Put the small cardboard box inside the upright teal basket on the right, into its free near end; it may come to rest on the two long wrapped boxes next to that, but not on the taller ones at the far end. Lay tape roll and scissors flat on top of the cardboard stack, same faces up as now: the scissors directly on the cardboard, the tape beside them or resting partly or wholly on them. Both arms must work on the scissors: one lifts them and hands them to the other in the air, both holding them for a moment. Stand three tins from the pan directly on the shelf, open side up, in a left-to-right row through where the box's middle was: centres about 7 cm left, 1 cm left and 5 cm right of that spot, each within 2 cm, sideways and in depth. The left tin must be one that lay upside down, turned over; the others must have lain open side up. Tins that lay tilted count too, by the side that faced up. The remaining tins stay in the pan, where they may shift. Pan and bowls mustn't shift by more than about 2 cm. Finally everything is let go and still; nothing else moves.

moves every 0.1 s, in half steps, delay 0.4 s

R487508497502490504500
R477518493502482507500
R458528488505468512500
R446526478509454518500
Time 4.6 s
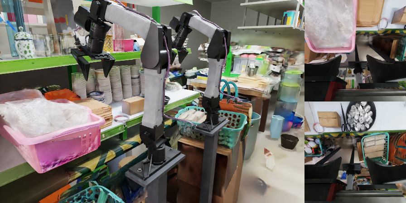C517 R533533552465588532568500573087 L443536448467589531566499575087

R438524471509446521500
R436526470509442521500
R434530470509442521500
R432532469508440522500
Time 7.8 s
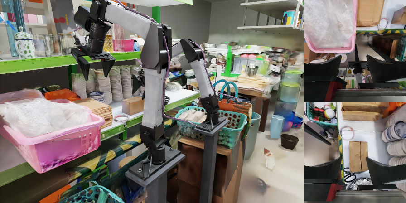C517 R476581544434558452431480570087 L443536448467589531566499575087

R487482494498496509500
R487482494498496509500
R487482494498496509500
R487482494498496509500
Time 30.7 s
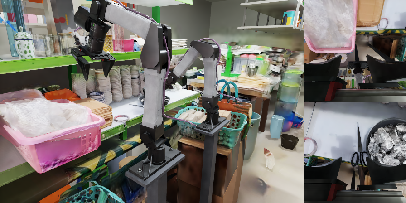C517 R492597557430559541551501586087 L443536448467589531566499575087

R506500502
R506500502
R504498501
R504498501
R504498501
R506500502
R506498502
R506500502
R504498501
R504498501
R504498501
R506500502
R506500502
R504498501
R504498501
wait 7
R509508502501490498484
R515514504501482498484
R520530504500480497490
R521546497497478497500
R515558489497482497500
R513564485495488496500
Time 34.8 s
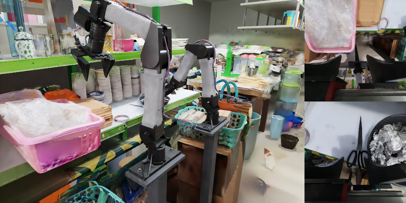C517 R494605558425557533540500592071 L443536448467589531566499575087

R502510501
R502508501
R503508500
R503508500
R503508500
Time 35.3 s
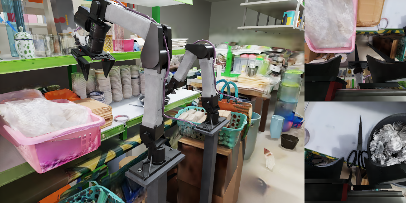C517 R494605558425558532540500592071 L443536448467589531566499575087

R503508500
R503508500
R503508500
R503508500
R504508498
R504508498
R504508498
R504508498498502499460 L500500500500500500460
R504508498498502499460 L500500500500500500460
R504508498498502499460 L500500500500500500475
R504508498498502499460
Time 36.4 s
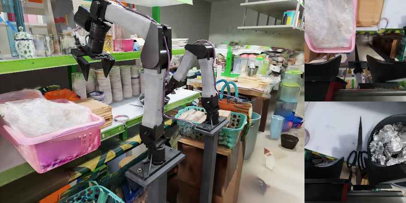C517 R494605558425558532540500592071 L443536448467589531566499575087

R505508497498502499460
R505508497
R507508498
R504508498
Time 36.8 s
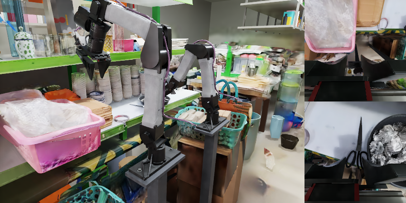C517 R494605558425558532540500592057 L443536448467589531566499575046

R502498488 L508504512504508501500
R499490476 L515510523510518501500
R493462468500504500490 L529518537516530500500
R487436460502504501490 L542516549521544502500
R482436472505504507490 L537506539519538503500
R476410485510498513490 L537506539519538503500
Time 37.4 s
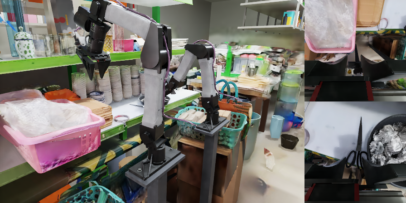C517 R494605558425558532540500592057 L442536449467589531566498575045

R477390491510492516490 L538510545520540504500
R471388494511490518490 L536512541517538501500
R468384488513474522490 L541512545520542501500
R479398472511458518490 L543514552523546504500
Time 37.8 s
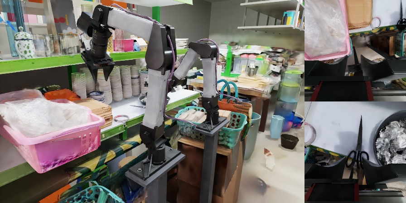C517 R495603552428563530540501592057 L446540454472586543576492564045

R485410459510446516490 L550516558526552504500
R481410460512442520490 L553516561529556503500
R481410460513440522490 L553516561529556503500
R482414456513438522490 L555516559529558503500
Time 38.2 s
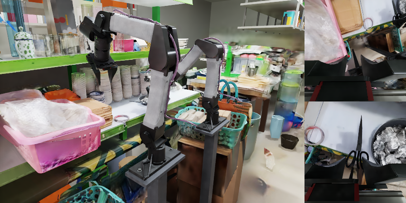C517 R495594550427563526535502594057 L449543461480582554586488550045

R484414457513436522490 L556518561530558502500
R484416457513436522490 L555520559530558502500
R482418459513436524490 L556522561530558502500
R482424459512436523490 L555522562531558500500
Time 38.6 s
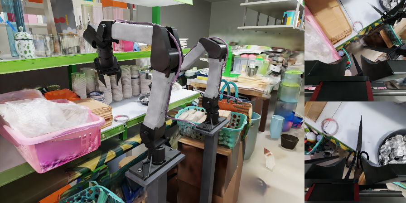C517 R497589542424564504510505599057 L455548470494574567595484527045

R485430459511438525490 L553526561530558499500
R484436460511438525490 L555526559530558499500
R484438457511438525490 L554524557531558500500
R481438458509438526490 L554522557531556500500
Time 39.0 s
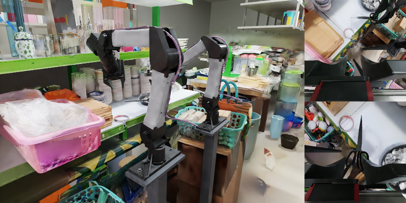C517 R498583535426564481482508598057 L461551479511564576599484499045

R480440459511440527490 L551518554531554500500
R479444463511444527490 L547514550530550502500
R477450468511452527490 L539506541527540502500
R478456473511460527490 L533498536526534504500
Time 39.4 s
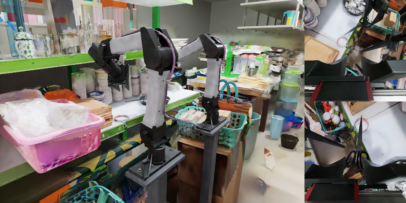C517 R500578528434563459455511589057 L467556488531554578595486472045

R481460476508466525490 L528494532524530502500
R481464476506470524490 L524494528521528502500
R481466479505474522490 L519490527520524501500
R481468479504476519490 L516482527520522504500
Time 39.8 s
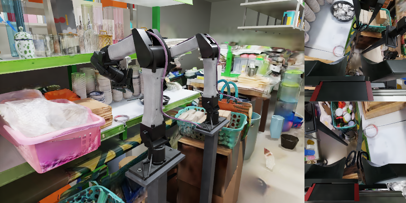C517 R501573523444561444435510575057 L472560495548546575587490451045

R484468479503478518490 L516480527520520504500
R486474483503486515490 L512482520516514503500
R489480491501492514490 L507486511512508502500
R489480491500494513490 L504484508509506502500
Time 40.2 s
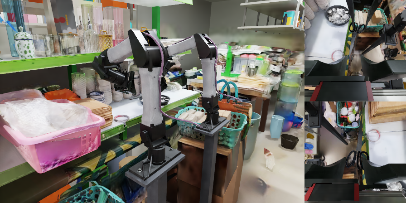C517 R501571521450560438426507567057 L475563498556542572581493442045

R489480491500496513490 L504484508509506502500
R486480491500496513490 L504484508510506501500
R489480491498498512490 L504484508508506499500
R489480491498498512490 L504484508508506499500
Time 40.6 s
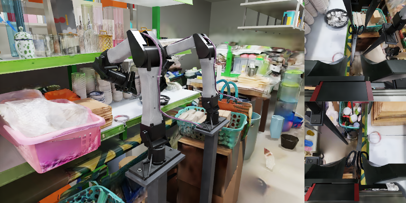C517 R501571520452560436422505562057 L476563499558540571578496438045

R489480491498498512490 L504484508508504499500
R489480491499498510490 L502482510508504499500
R491480489498498509490 L502482510508504499500
R489480491498498509490 L502482510508504499500
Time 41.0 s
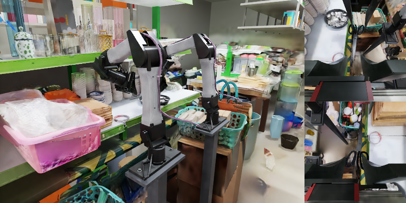C517 R501571520453560436422504562057 L476563499558540571578496438045

R489480491499498510490 L502482510508504499500
R488480492499498510490 L504482508508504499500
R488480492499498510490 L502482510508504499500
R489480491499498510490 L502484510507504501500
R488480492499498510490 L501484508507504501500
R489480491499498510490 L501486508507504501500
R489480491499498510490 L502488507506504500500
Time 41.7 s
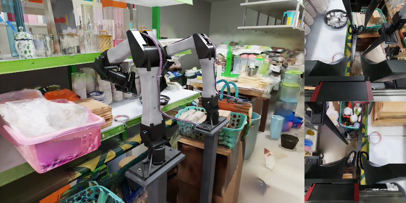C517 R501571520453560436421504562057 L476563499559540570578496437045

R489480491499498510490 L502488507506504500500
R489480491499498510490 L502488507
R489480491499498510490 L502488507504502501500
R489480491498498509490 L503488505
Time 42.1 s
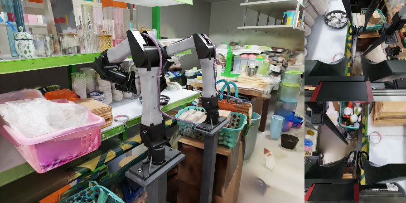C517 R501571520453560436421504562057 L476562499559539571578497437045

R491482492498498509490 L503488505
R491482492499498510490 L503490505
R490482494499498510490 L503488505
R491482492501498508490 L503488505
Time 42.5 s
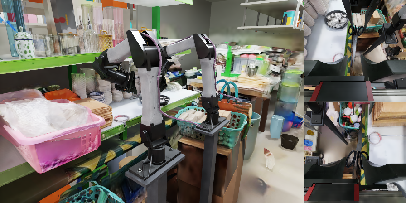C517 R501570520452560435421504562057 L476562499559539571578497437045

R491482492501498508490 L503488505
R495492496499500504490 L511496512504504498500
R500500500500500500490 L517504517504504495500
L526518525502504494500
L536534525496502489500
L544550522489500485500
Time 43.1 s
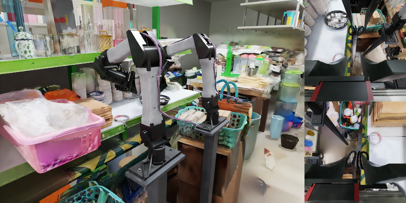C517 R501570520452559435421504562057 L476562500559539571578497437045

R498496499 L541552516485498484500
L532548509483498486500
L525546505483496489500
L522542505486496491500
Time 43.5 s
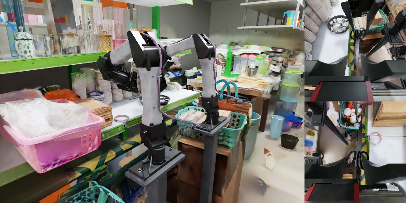C517 R501571520452559435421505562057 L478563506559536572576505435045

L520538504488498492500
L520538501486498491500
L517536501488498492500
L516534500490498494500
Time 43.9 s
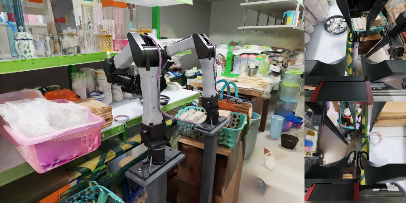C517 R501571520452559435421505562057 L483567509561535571576501434045

L510526498492498494500
L507518495494500495500
L506516492494500495500
L506516492495500496500
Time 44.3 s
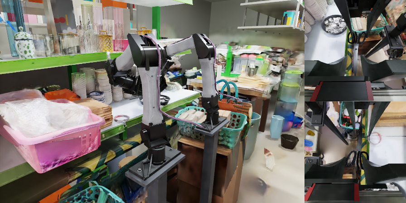C517 R501571520452559435421505562057 L485569511562535570575499434045

L506516492495500496500
L506518492494500495500
L506518492494500495500
L506516492494500495500
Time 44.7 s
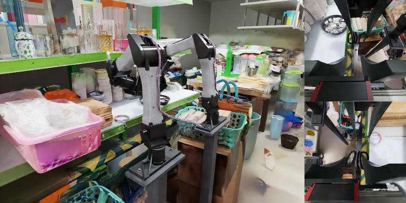C517 R501570520452559435421504562057 L485569512562535571576499435045

L506516492494500495500
L506516492495500496500
L506516492495500496500
L506516492494500495500
L506518492494500495500
L506516492495500496500
L506516492494500495500
L506518492494500495500
L506516492495500496500
L506516492494500495500
L506518492494500495500
L506518492494500495500
L506516492494500495500
L506516492495500496500
L506516492495500496500
L506516492494500495500
L506516492494500495500
L506516492494500495500
L506516492494500495500
L506518492494500495500
L506516492495500496500
L505512494
L505508497
L503506497
L504506498
L507512495496500499500
L506518492494500498500
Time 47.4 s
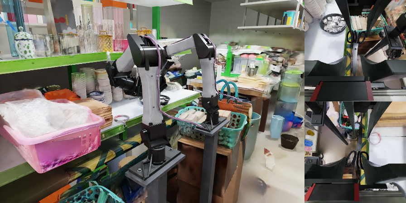C517 R501570520452559435421504562057 L485570511562535570576497435045

L506516492494500498500
L505514494
L504512495
L504506498498500499500
L502502501
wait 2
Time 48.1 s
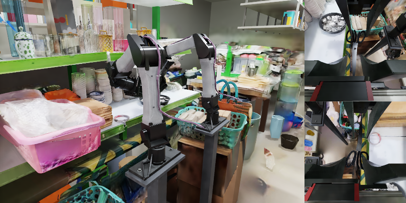C517 R501570520452559435421504562057 L486571511562536570576496435045

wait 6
L500498500502500501460
L500498500502500501460
L500498500502500501474
L497498500502500501485
L497498500502500501485
L497498500502500501485
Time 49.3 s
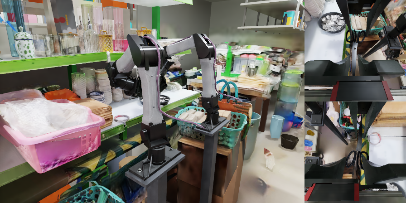C517 R500570520452559435421504562057 L486571511562536570576495435021

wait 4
R500500500500500500514
R500500500500500500511
R500500500500500500509
L497500500500500503488
L499500502500500503488
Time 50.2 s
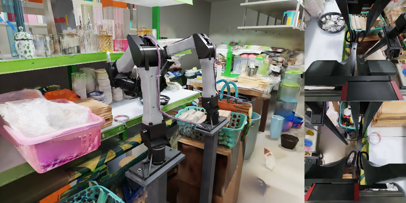C517 R500570520452559435421504562057 L486571511563536569576495435016

L499498502502500501488
R500486500 L497500503
R500468500 L497504503
R503456524503512497500 L494506500503496503490
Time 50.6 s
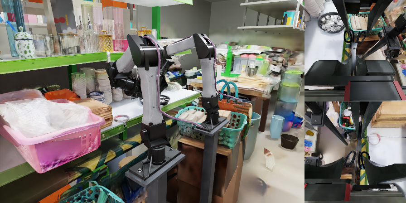C517 R500570520452559435421503562068 L486571510563536569576494435013

R505456546503522497500 L493508496505492504490
R513486566504534493500 L486508483499478502490
R518518581505540488500 L479500472497466497490
R518532562503534487500 L478486473497468497490
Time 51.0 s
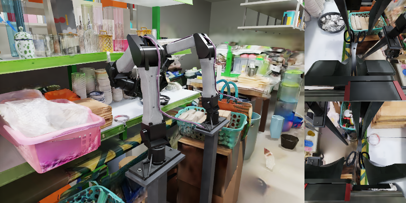C517 R500566520452559435421504562068 L486571511562536570576496435013

R523544559499536483500 L475482471494462495490
R522548563497540485500 L472488471494456495490
R522542555497536485500 L478492473494462495490
R525544558493538484500 L472492474495458493490
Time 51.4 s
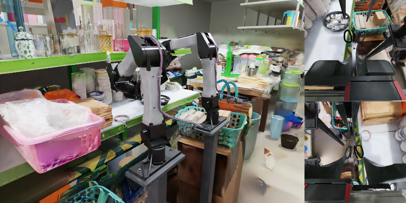C517 R500562530441560446432499573068 L484573510555535576581500441013

R522548563494540485500 L468494473497454495490
R522544555494536485500 L472494474497458495490
R524550555493538484500 L471492475497456495490
R521556565493540484500 L468492476498454496490
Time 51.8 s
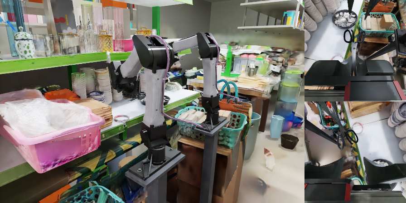C517 R501566540434562458445498584068 L481572507541536584590500456013

R523554556492538485500 L473494477497458497490
R526560559490540484500 L471492475497456497490
R524570565489542482500 L468492476500452497490
R523566556487538484500 L474492478501460498490
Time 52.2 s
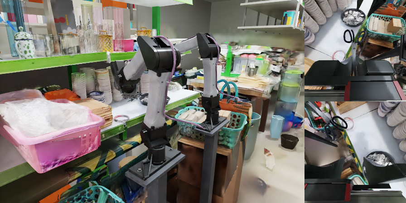C517 R502569551428563472461497592068 L478571504526536590596499473013

R525574560486542483500 L473492477501456498490
R525578566487544484500 L468492476501452498490
R526572556487540484500 L473492480501458498490
R529576559486542483500 L466490479501456498490
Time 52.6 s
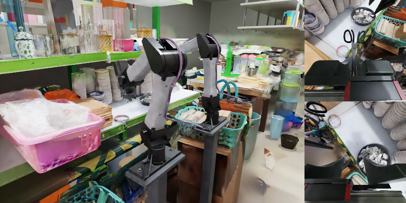C517 R503571562424564487478494597068 L474571500507538592600498493013

R527574567489544485500 L464492477500454500490
R526572559489540485500 L470494477500458500490
R525570563489536485500 L467496477500456500490
R520566572492534488500 L463496476501454498490
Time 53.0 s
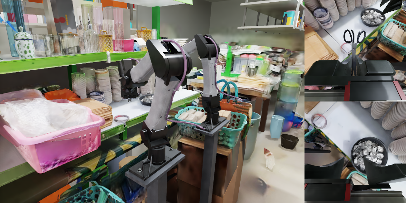C517 R504575572424565501496494600068 L470570497490538592599498511013

R516560574493530489500 L465498476501456498490
R511554580496520492500 L457494477503452500490
R506554586497512495500 L452490480503446500490
R507548566498508496500 L459490484503456500490
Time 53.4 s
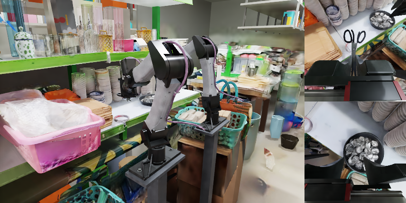C517 R505580582426566513512494599068 L467569496475539589596499528013

R504540532497504495500 L451486487502452501490
R495526506497498497500 L443480493503448503490
R492520506 L432474500506440502490
R495526503 L424466503509436505490
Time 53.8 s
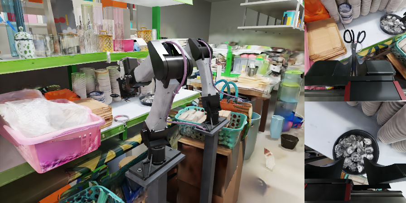C517 R505585593429568518520495598068 L462569494458540582589499546013

R499528504 L416466510509434505490
R499528504 L410466513509434505490
R499528504 L406468515509434508490
R499530504 L405470514509434508490
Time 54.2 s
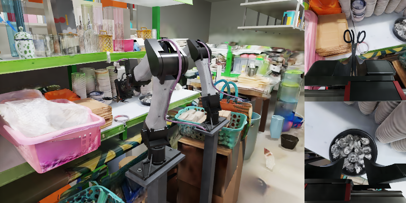C517 R505586596429567518521495598068 L455571493442543569577501564013

R502530504 L405478516509442508490
R500530503 L409484517511450509490
R500530503 L430482506511464509490
R500530503 L441488505509476508490
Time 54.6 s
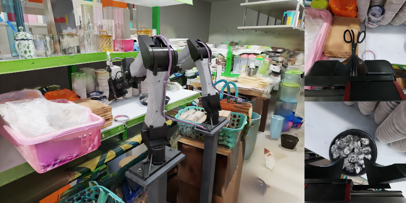C517 R505586596428567518521495598068 L443571497425543550556503583013

R500530503 L450486510509484508490
R500530503 L457486513509488508490
R500530503 L463490510506492505490
R500524503 L465490510506492505490
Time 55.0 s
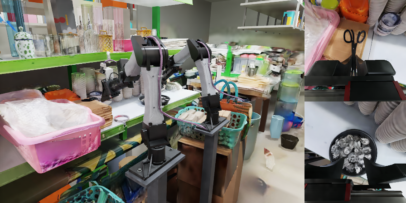C517 R505586596428567518521495598068 L433574501417542536541504591013

R500514506 L466486513506494505490
R500504506 L468488513506494505490
R499500504 L473488511505496504490
R499500504 L481492504502496504490
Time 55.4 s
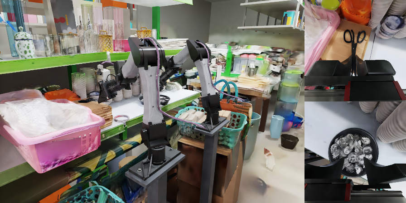C517 R505589595429568517520497598068 L428576503415541534538503592013

L488494498502494504490
R500500506 L492498494500494503490
R500500503 L492500494500494503490
R500502503 L492500494500494503490
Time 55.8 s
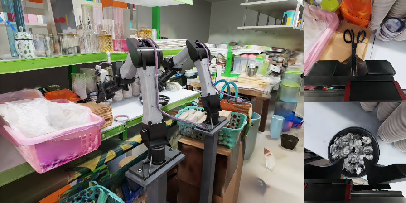C517 R505590595429569517520497598068 L426577505415541534538501593013

L492500494500494503490
L492500494500494503490
L492500494500494503490
L494500492500494503490
L495500490499494502490
L496500492
L498500493
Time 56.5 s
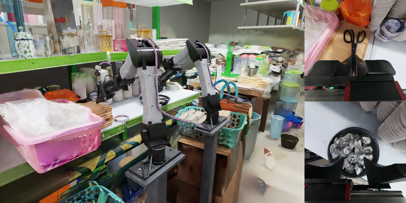C517 R505589596429569517520497598068 L425577505415540534538501593013

L497500495
L497500495
L498500496
L498500496
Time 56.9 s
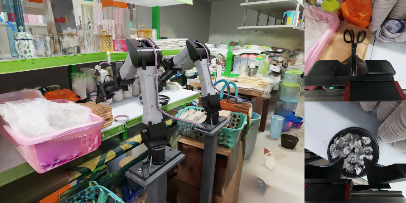C517 R505590596429569517520497598068 L425577505414540533537501593013

L498498496
L497498495
L497498495
L498498496
L498498496
L498498496
L497498495
L498498496
L498498496
L498500496
L498498496
L498500496
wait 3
R500500500500500500491 L498498496500498500520
R500500500500500500491 L498500496500498500520
R500500500500500500495 L500500497500498500517
hold
hold
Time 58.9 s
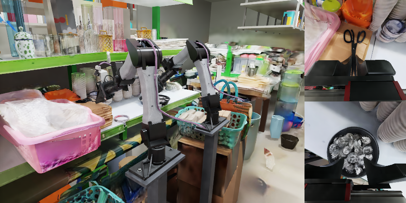C517 R505590596429569517520497598066 L425577505414539532536502593014

hold
hold
R500508497 L507490498503500500500
R497518495497500497500 L511480496506500502500
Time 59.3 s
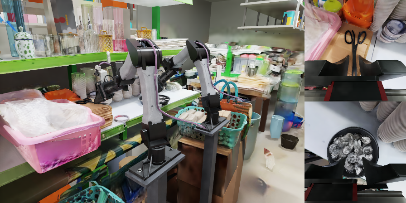C517 R505590596429569517520497598059 L425577504413539531535502594032

R499530492493500496500 L534470482506500502500
R500540487490500494500 L557460467506498502500
R500530487493500496500 L552462473507498504500
R499522489493500496500 L556458477507498504500
R499520489494500498500 L566470469
R500526487493500496500 L578472467502498501500
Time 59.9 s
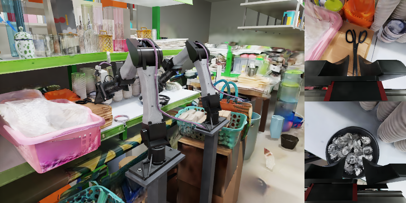C517 R505592596430569517521497598059 L426577502413540530534502594032

R500520487493500496500 L556470477
R499514489 L548472478506496502500
R498508490 L545480475
R498506490 L548480475
